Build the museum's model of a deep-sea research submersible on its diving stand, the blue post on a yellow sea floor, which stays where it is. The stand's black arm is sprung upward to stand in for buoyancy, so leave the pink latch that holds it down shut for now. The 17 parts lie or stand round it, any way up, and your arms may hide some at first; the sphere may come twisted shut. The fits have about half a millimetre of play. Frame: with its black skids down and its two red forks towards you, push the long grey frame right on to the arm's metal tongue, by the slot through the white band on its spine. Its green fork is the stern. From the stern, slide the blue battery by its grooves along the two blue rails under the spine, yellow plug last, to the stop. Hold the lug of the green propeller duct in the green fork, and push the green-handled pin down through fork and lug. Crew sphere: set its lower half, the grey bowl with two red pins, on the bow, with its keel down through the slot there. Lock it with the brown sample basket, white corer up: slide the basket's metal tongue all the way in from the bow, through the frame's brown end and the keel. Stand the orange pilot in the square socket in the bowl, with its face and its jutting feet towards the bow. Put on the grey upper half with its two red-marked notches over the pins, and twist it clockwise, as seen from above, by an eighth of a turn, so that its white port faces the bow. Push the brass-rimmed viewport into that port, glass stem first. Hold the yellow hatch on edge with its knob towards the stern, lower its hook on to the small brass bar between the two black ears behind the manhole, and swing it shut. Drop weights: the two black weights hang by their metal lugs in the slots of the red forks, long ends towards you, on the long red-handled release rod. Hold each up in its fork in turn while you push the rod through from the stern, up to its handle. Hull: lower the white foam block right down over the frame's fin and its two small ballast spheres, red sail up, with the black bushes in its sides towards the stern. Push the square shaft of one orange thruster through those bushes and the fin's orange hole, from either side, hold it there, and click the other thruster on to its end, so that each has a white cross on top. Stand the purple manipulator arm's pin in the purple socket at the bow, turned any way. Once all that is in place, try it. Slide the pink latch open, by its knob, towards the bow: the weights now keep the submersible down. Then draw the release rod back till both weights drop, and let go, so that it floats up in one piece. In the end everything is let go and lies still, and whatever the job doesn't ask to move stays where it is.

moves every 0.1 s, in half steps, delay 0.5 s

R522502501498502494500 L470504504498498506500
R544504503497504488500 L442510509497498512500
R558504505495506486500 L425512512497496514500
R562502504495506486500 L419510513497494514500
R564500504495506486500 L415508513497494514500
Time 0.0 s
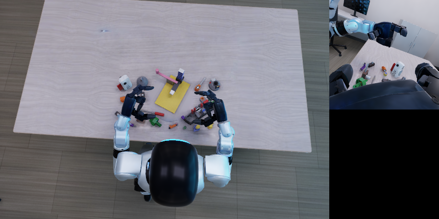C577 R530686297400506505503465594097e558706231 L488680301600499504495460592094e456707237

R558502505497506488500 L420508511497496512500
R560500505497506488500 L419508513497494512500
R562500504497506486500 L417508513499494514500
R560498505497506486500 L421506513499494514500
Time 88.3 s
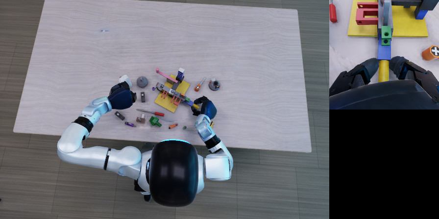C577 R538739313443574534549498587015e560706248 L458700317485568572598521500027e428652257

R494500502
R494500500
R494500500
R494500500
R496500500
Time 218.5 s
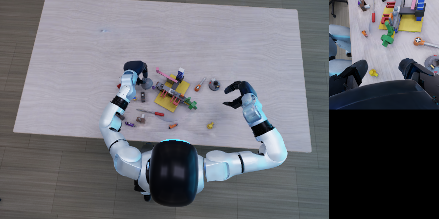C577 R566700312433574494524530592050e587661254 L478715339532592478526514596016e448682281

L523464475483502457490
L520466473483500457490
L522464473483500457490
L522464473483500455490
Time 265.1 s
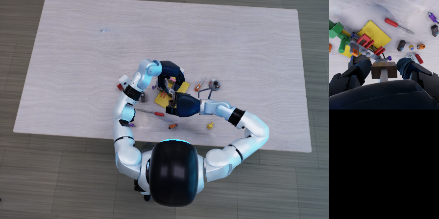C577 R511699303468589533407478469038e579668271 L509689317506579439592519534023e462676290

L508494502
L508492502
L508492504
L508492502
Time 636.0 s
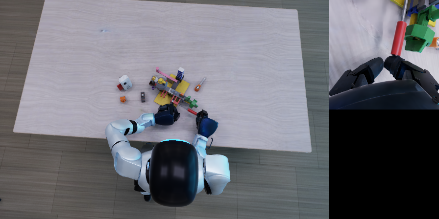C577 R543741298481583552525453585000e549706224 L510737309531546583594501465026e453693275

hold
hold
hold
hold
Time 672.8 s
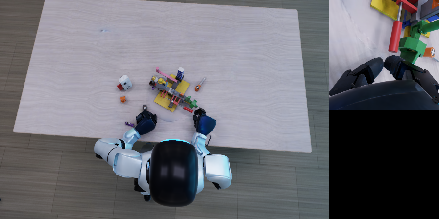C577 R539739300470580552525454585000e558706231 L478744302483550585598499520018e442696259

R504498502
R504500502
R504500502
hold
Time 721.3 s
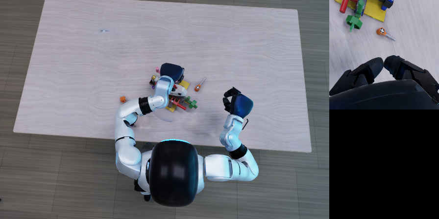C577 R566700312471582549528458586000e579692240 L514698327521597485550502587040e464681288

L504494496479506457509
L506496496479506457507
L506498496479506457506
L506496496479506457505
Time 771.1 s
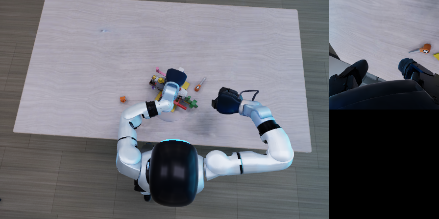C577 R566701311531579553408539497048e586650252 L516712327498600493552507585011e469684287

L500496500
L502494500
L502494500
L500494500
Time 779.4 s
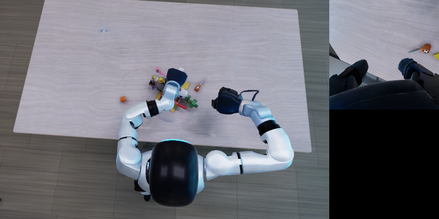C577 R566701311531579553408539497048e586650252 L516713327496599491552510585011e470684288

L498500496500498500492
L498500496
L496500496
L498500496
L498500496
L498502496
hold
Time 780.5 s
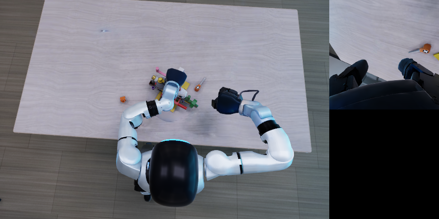C577 R566701311531579553408539497048e586650252 L516713327497600491551509585011e470684288

hold
hold
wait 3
L500504500
L500508500
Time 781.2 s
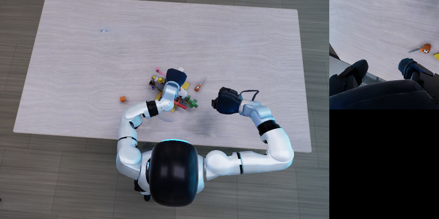C577 R566701311531579553408539497048e586650252 L516713327497600491552509585011e470684287

L500510500
L500510500
L498510500
L498510500
L500500500
hold
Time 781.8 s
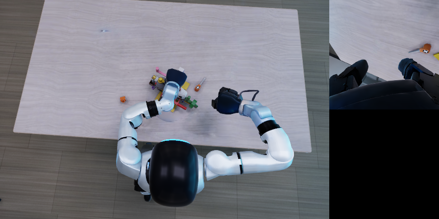C577 R566701311531579553408539497048e586650252 L516713327497600491552509585011e470684287

hold
hold
hold
L500504500
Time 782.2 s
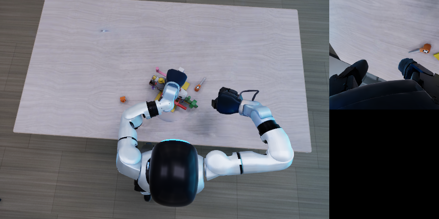C577 R566701311531579553408539497048e586650252 L516714327497600491552509585011e470684287

L500506500
L500508500
L500510500
L500500500
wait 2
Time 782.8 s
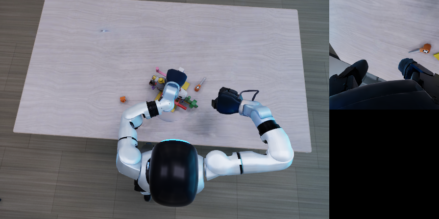C577 R566701311531579553408539497048e586650252 L516714327497600491552509585011e470684287

hold
hold
hold
L500500500502500498492
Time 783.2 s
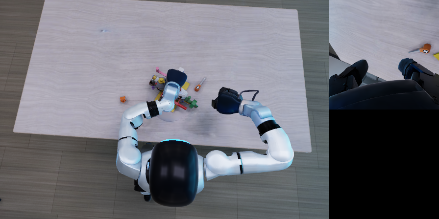C577 R566701311531579553408539497048e586650252 L516714327497600491551509585011e470685287

L498502498504500498492
L498502498506500496492
L498500498508500496492
L500500498508500496492
L500500500508500498492
L500500500506502498492
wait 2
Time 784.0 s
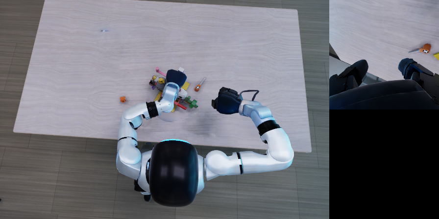C577 R566701311531579553408539497048e586650252 L516714326498600493552507585011e470685287

hold
hold
hold
L500500502
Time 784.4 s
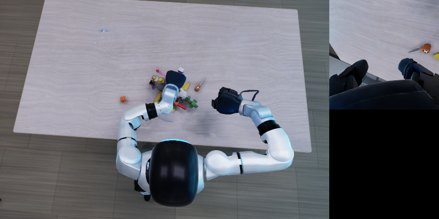C577 R566701311531579553408539497048e586650252 L516714326499600495552504585011e469686286

L500502502
L500504502
L500506502
L500506502
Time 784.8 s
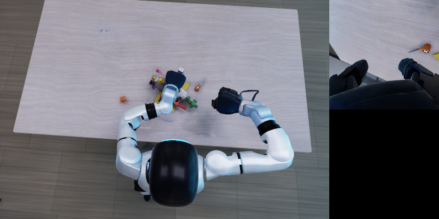C577 R566701311531579553408539497048e586650252 L516714326500600496552504585011e468686286

L500508502
L500508502
L500508502
L500508500
L500508500
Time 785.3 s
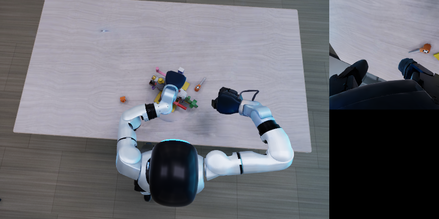C577 R566701311531579553408539497048e586650252 L516715326500600496552503585011e468687286

L500508500
L500510500
L500510500
L500500500
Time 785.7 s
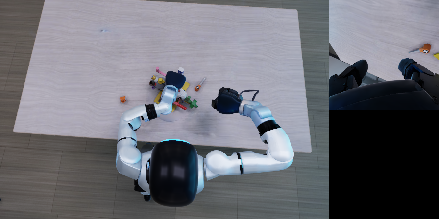C577 R566701311531579553408539497048e586650252 L516716326500600496552503585011e468687285

hold
hold
hold
L500500500
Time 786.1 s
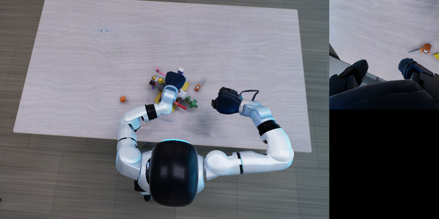C577 R566701311531579553408539497048e586650252 L516716326500600497552502585011e468688285

hold
L500502502
L500504502
L500506502
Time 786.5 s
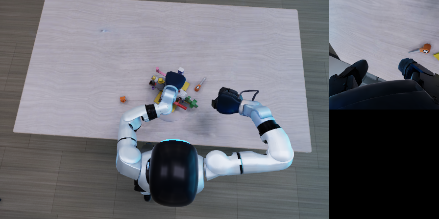C577 R566701311531579553408539497049e586650252 L516716326500600497552503585011e469688285

L500508502
L500508502
L500508502
L500508502
L500508500
L500500500
hold
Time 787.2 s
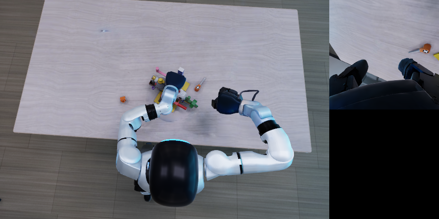C577 R566701311531579553408539497049e586650252 L516717326499600496553503585011e469688285

hold
hold
L500500500500500500524
L500500500500500500524
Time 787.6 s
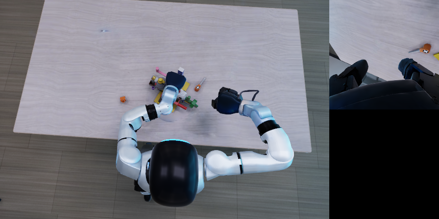C577 R566701311531579553408539497049e586650252 L516717327500600497553503585011e469688285

L500502500500500500519
L500500500500502500513
L500500500500502500509
L500500500500500500507
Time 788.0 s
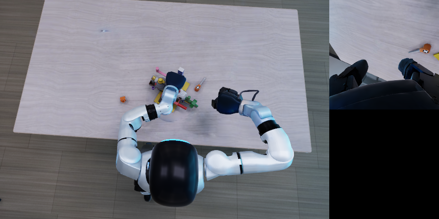C577 R566701311531579553408539497049e586650252 L516717327500600497553503585011e469688285

L502500500500500500506
L502500500500500500505
L502500500500502500505
L502500500500502500505
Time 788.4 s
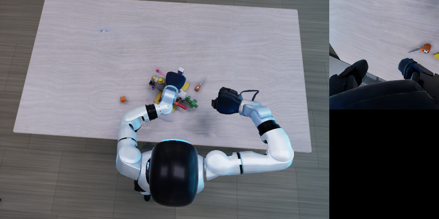C577 R566701311531579553408539497049e586650252 L516717327499600496553503585024e469688285

R489518513494510508500 L502484500500500500505
R477534525491520519500 L502466500502500500505
R470546534490530527500 L476454497496496496500
R474544538490534527500 L450452493490494493500
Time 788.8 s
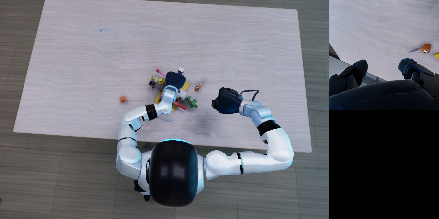C577 R566701311531579553408539497049e586651253 L516717327500600496552503585025e469688285

R486528527493524518500 L459464492489496491500
R487522525495522516496 L457476488489496489500
R487524523495522516500 L443486489487494489500
R479530525493522518500 L427484490489492489500
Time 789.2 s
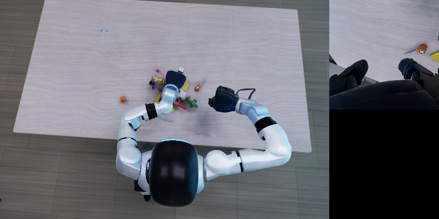C577 R562706314528584547405531502049e585652257 L515713326499600496552504585026e467686286

R484530527493522516500 L431482488491494488500
R484530529493522518500 L431480488495496488500
R484528529493522516500 L431480490497498490500
R486526531493524518500 L431478492502500492500
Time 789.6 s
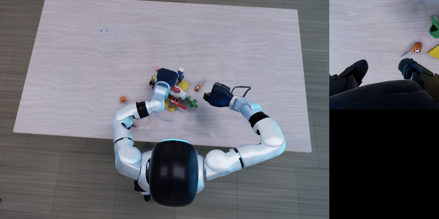C577 R558712318524589539403520514049e584656263 L504708326504599489548508588026e458684285

R484526531493524518500 L429478492506502496500
R484526531495524518500 L430478494508500498500
R482524533495524518494 L431476492510504501500
R482526533495524518494 L430476494512506503500
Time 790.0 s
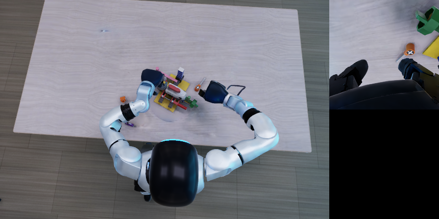C577 R554718322519593531404512524049e581661269 L490706324509598484544510589026e447682279

R482524531495522518500 L428478494512508505500
R488522531495522516500 L434478496512510507500
R488518529497520516500 L440478497512512507500
R489514525497516514500 L448480497510510507500
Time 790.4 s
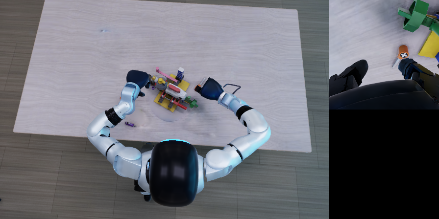C577 R550724326512596524407503536048e578667273 L477704322509599487544508589026e437679271

R493510520497514510500 L458484498508508506500
R493506518498510508500 L464486500508506504500
R497510514498508506500 L476490501506504502500
R499512512500506504500 L488492503
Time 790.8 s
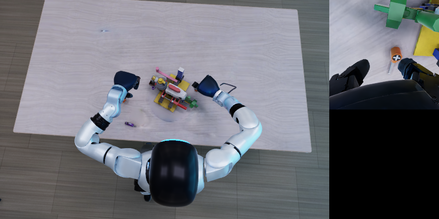C577 R546730330505598518412496547045e574672277 L464701320502600493549505587026e431674264

R497510510500504504500 L494494504
R499508512 L492496502
R497508510500504504500 L492496502
R499510510 L494498502
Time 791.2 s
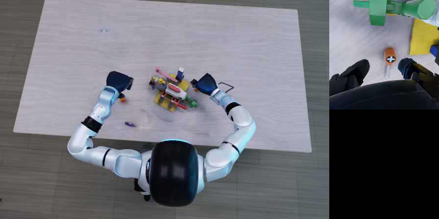C577 R545733333501599516416492553045e570676279 L458700319498600496553504585026e428670259

R500506508 L492498502
R500500508 L492498502
R502496506 L492498502
R500496504 L492498502
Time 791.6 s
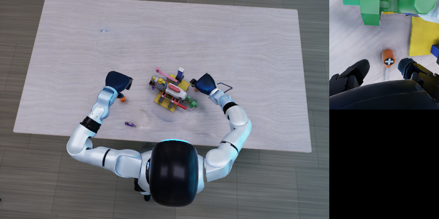C577 R544736334499599515417491555045e568678279 L459699319498600497554503584026e428670259

R498496502 L492498502
R498496502 L494498502
R498496502
R500496504
